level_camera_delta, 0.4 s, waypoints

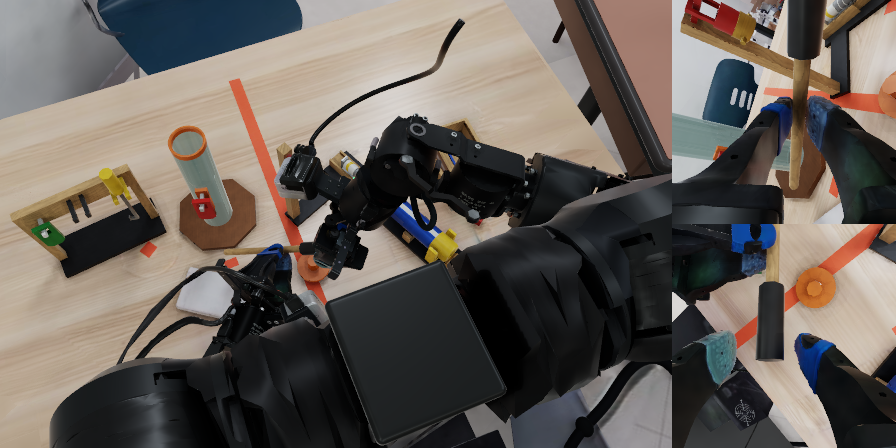R -10 652 269, -39 92 -10, 30 23 93, 38. L -72 688 279, 29 20 93, 43 85 -32, 9. Camera 798, 0 91 42, 100 0 0

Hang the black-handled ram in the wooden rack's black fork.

R530444539504512497499 L462491500506486482491
